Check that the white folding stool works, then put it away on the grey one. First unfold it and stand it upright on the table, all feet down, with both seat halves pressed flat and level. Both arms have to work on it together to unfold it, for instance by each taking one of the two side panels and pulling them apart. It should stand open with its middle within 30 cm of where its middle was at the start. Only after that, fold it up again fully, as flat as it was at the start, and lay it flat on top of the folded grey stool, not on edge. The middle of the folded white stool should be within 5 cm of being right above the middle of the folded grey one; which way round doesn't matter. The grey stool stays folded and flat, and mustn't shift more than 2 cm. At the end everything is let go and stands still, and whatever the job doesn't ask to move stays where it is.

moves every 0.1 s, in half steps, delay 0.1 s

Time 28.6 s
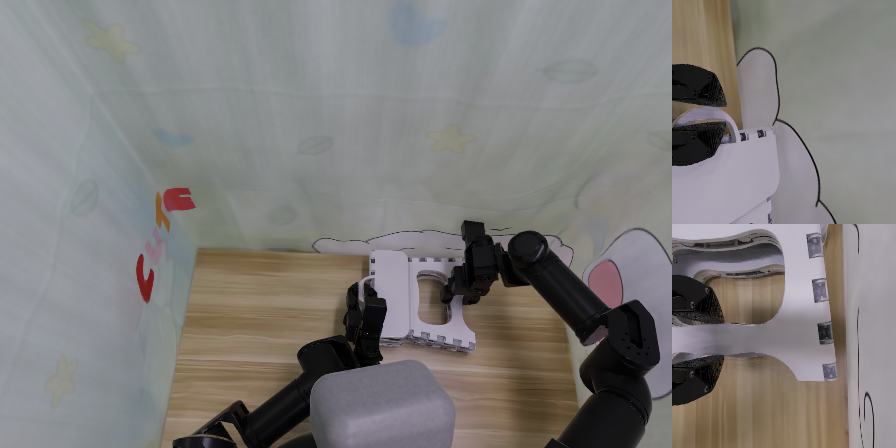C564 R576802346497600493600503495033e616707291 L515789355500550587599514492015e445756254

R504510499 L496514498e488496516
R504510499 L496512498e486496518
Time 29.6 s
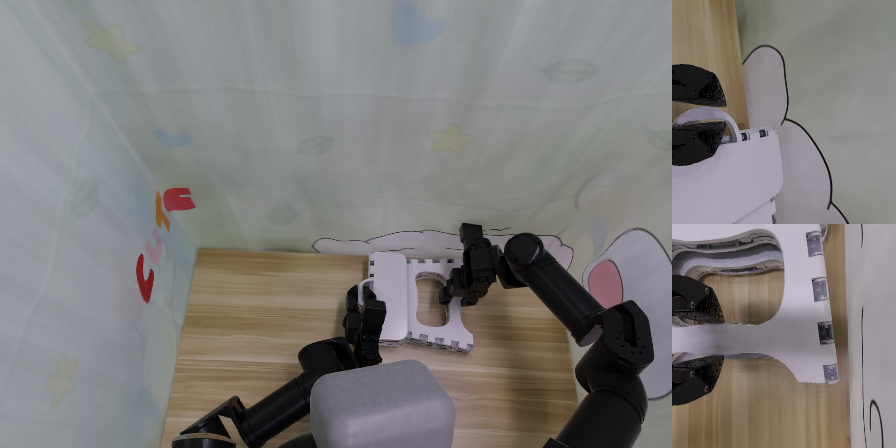C564 R576806346497600493600503495033e615708291 L515793355500550586599515492014e442756257

R506502497
R504502499
R504502499
R504502499
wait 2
R501502499501500499520 L499500501500498500515
R501502499501500499520 L499500501500498500515
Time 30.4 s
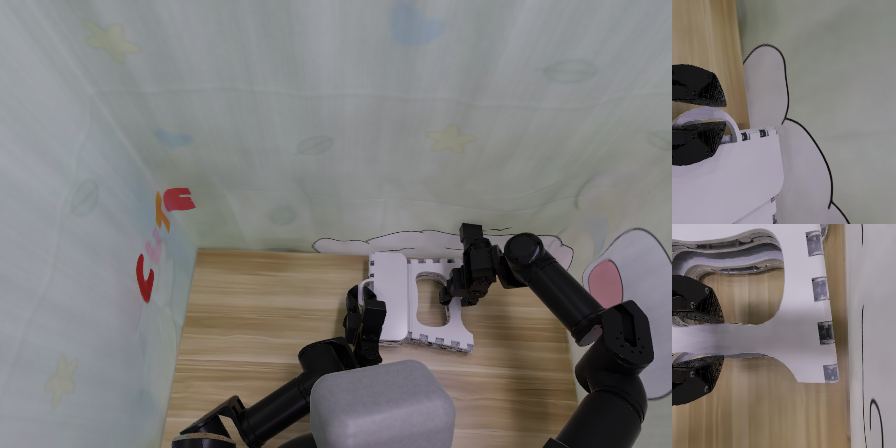C564 R576806346497600493600502495033e615708291 L515794355500551586599515492015e442756257

R503500500500500500517 L500498500500500500513
R497498503500500500508 L504500499500502500506
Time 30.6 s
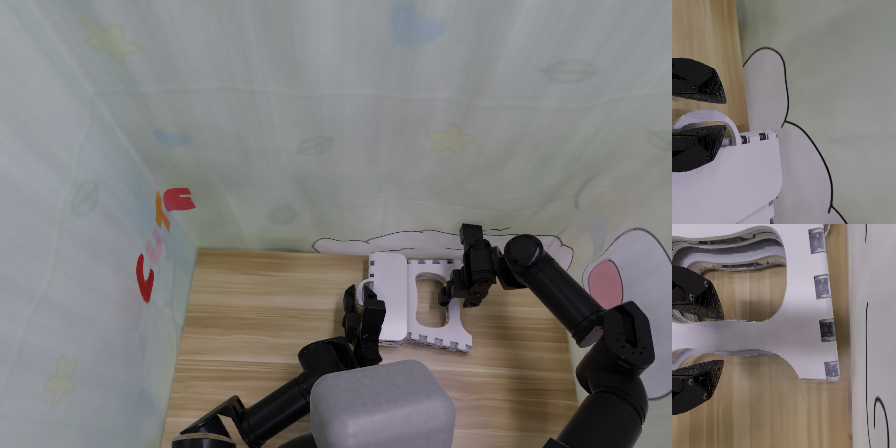C564 R577806345498600493600501495047e616708291 L514793355498550586599515493024e442756257

R496498504 L504500496
R494498503 L503502497
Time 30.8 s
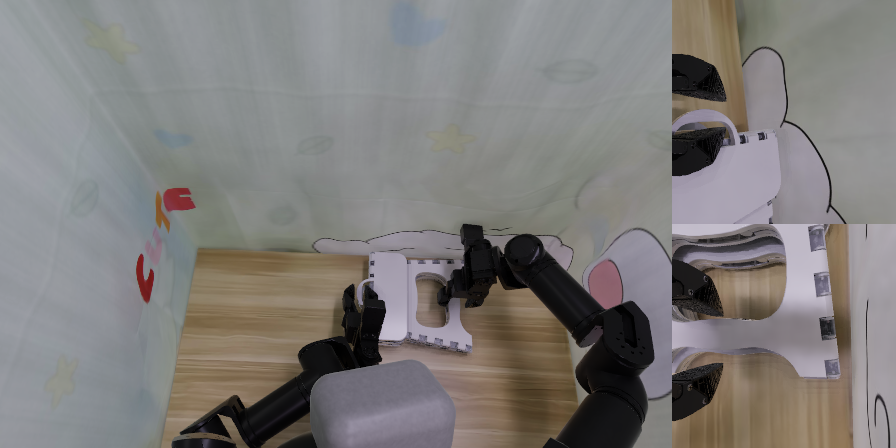C564 R577806345499600493600501495051e615709291 L514793355499550587599515493027e442756257

R497498503 L503502497
hold
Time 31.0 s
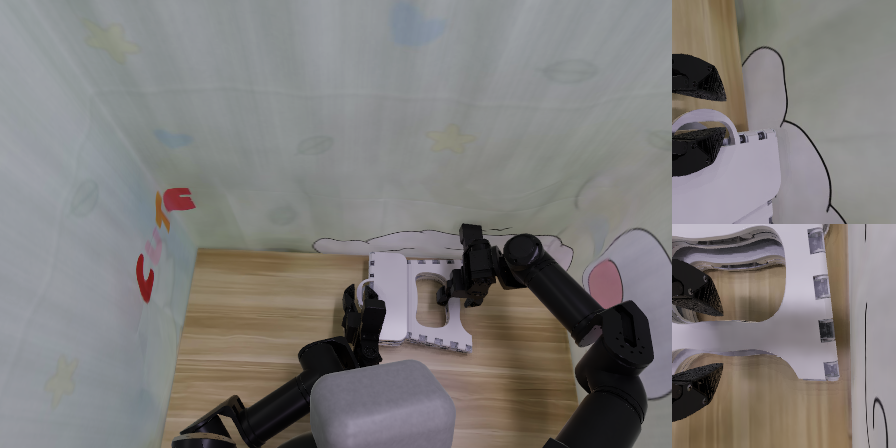C564 R577806345498600493600501495051e615709291 L514793355499550587599515493027e442756257

R500492503 L502496496
R500486500 L502492493
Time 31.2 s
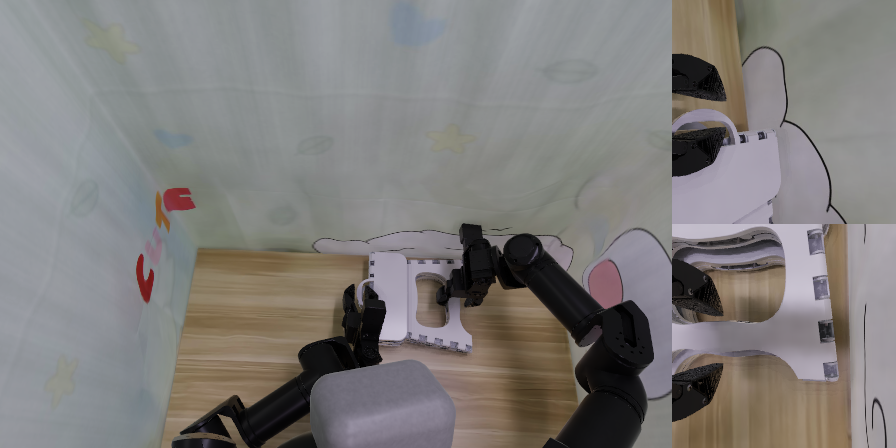C564 R576806345498600493600501495051e615708291 L515793355499550587599515492027e442756257

R501472501 L498478489
R503462503 L492466483
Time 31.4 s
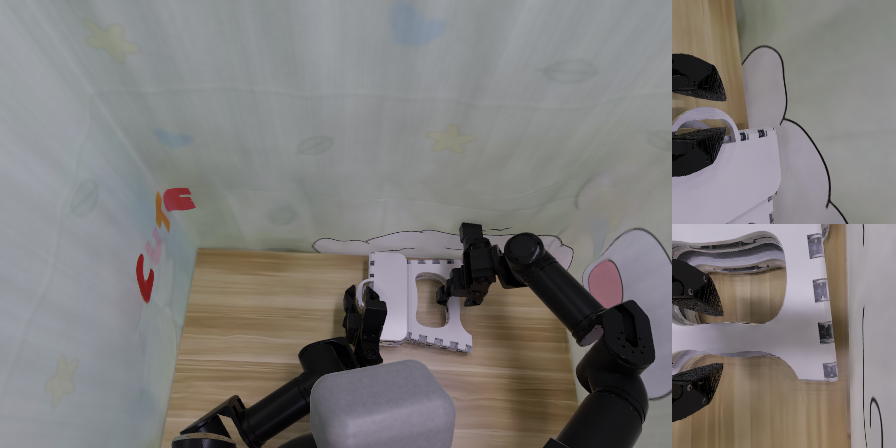C564 R576804345498600493600501495051e616708291 L515792354499550586598516492028e442756257

R503448506 L482448484
R503440506 L472438485
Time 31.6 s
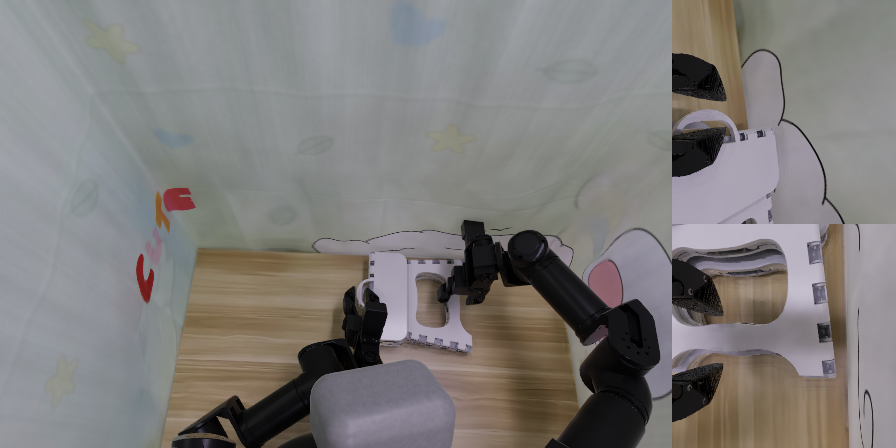C564 R577800345498600493600501495051e617706291 L514788352500551586598516491028e441755256

R501442507 L455430492
R501448507 L444432495
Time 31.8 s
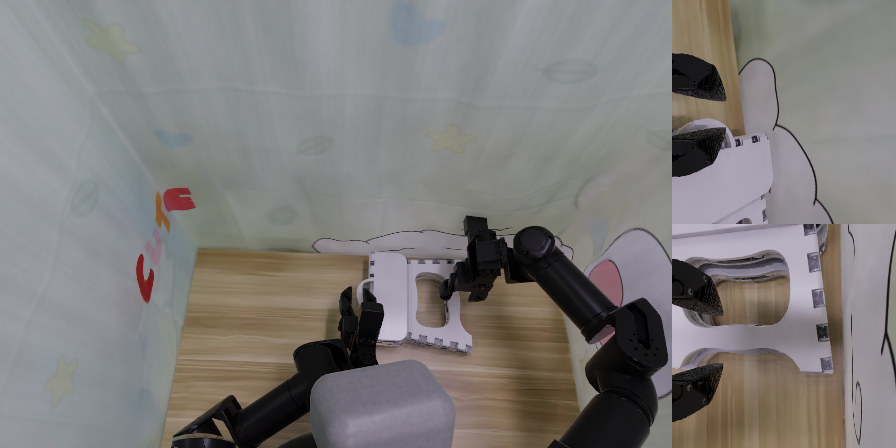C564 R577794346498600493600501495051e618704291 L512782350500551586598516491028e438755256

R503470503 L457456501
R503490500 L481482503e498502489
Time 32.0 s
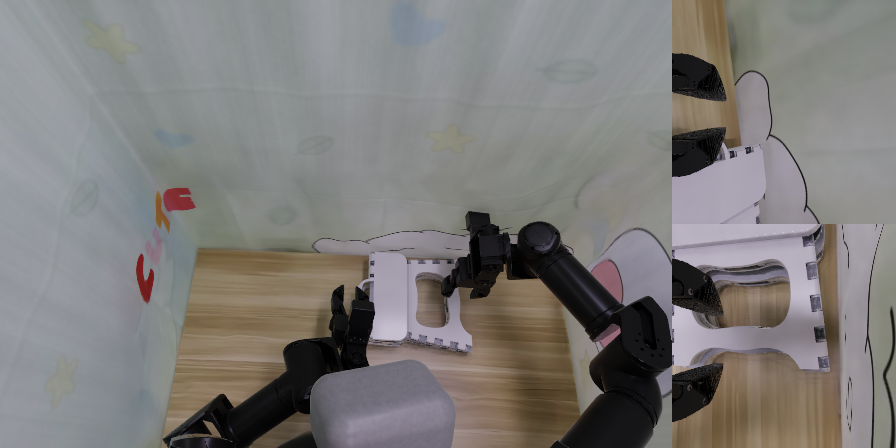C564 R577790346498600493600501495051e619702291 L507777350500551586598515491028e435754255

L496498501e506504489
hold
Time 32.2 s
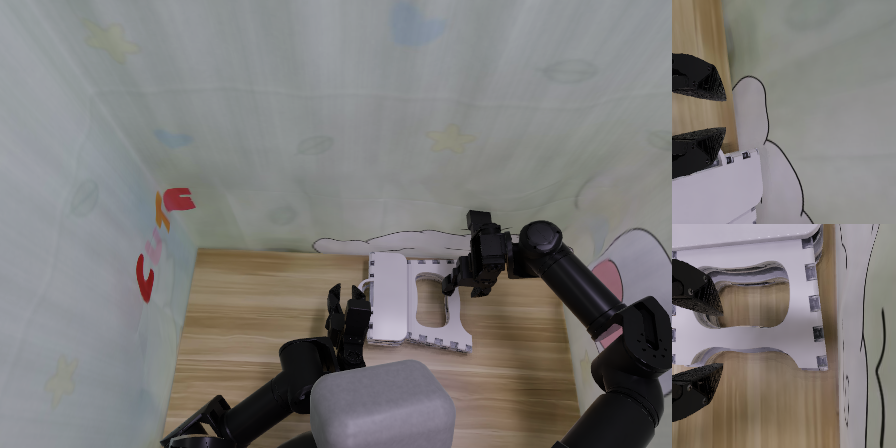C564 R577789347498600493600502495051e619702291 L506776350499550586598516491028e435754255

L497498503
hold
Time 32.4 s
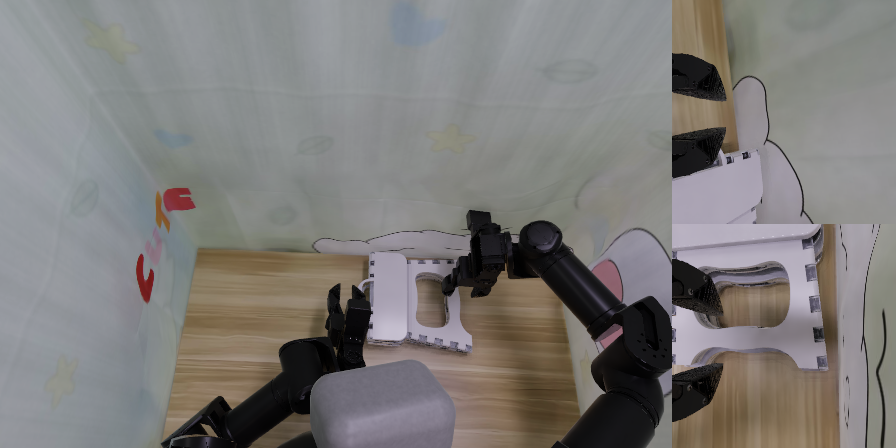C564 R577789347498600493600501495051e619702290 L506776350499550586598516492028e435755254

hold
hold
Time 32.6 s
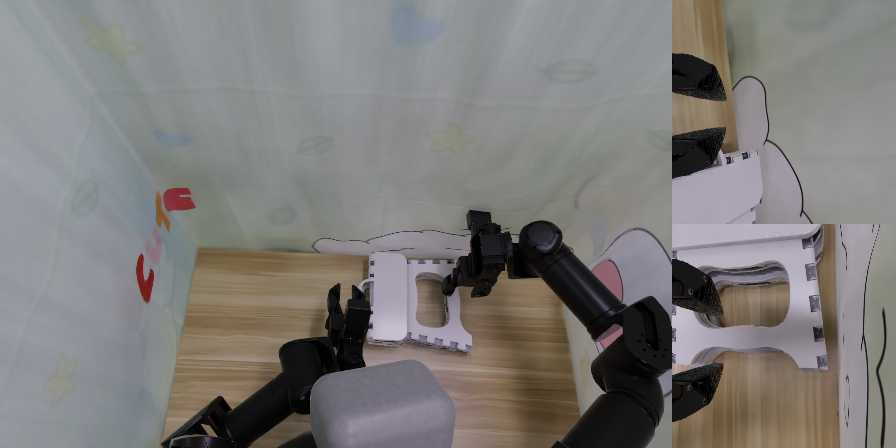C564 R577789346498600493600501495051e619702290 L505776350499550586598516492028e435755254

hold
hold
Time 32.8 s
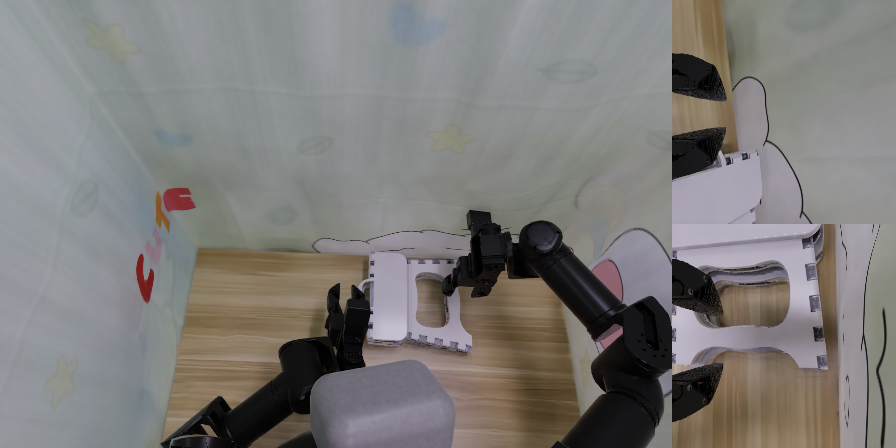C564 R577789346498600493600501495051e619702290 L505776350499550586598516492028e435755254

hold
hold
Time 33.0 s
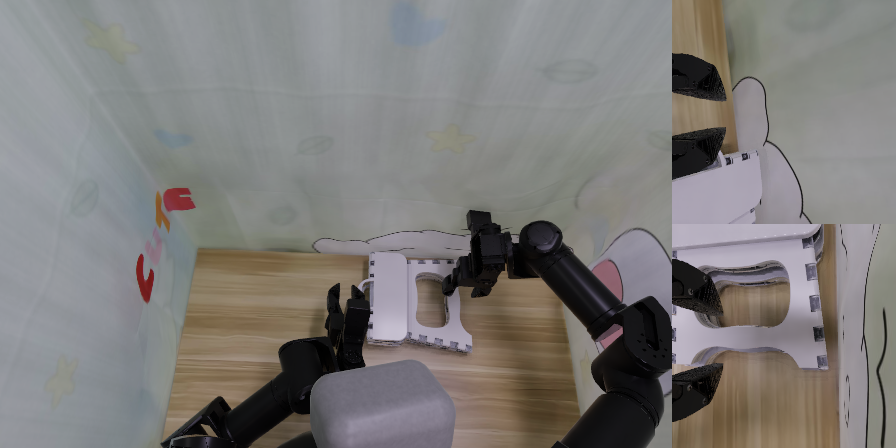C564 R577789346498600493600501495051e619702290 L505776350499550586598516492028e435755254

hold
hold
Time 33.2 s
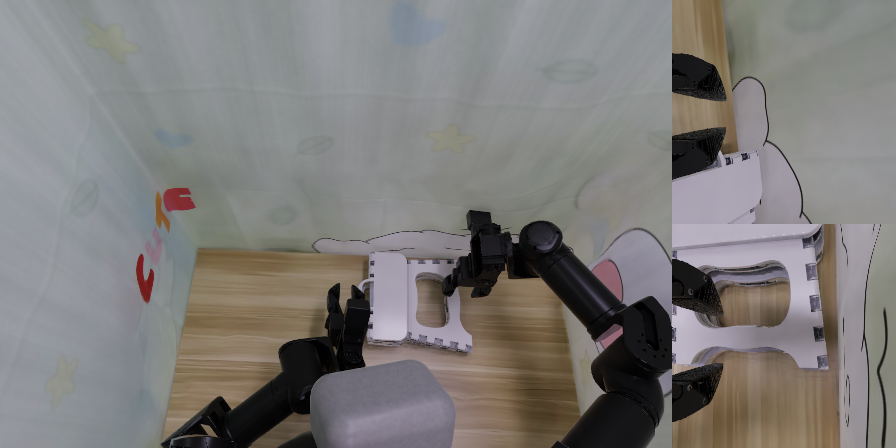C564 R577789346498600493600501495051e619702290 L505776350499550586598516492028e435755254

hold
hold
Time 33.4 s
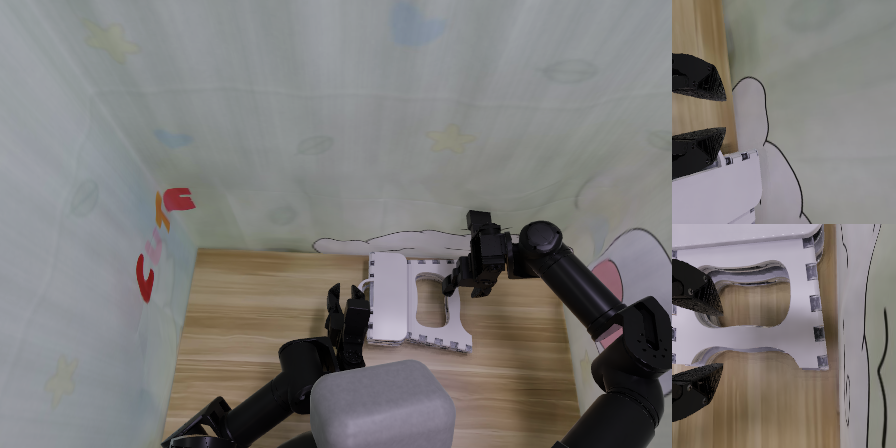C564 R577789346498600493600501495051e619702290 L505776350499550586598516492028e435755254

done
